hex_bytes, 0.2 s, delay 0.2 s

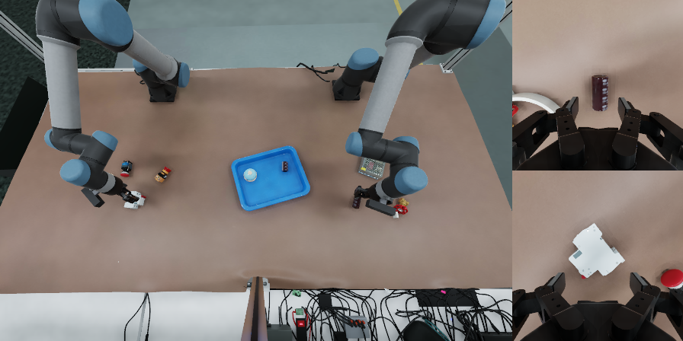R -578 861 210, 0 100 0, -75 0 66, 85. L 455 856 177, 0 100 0, -92 0 39, 53. Camera 938, -2 94 34, 100 2 0

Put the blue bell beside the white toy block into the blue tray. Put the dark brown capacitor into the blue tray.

880A7980780F80A81D00A80080080080080080060E
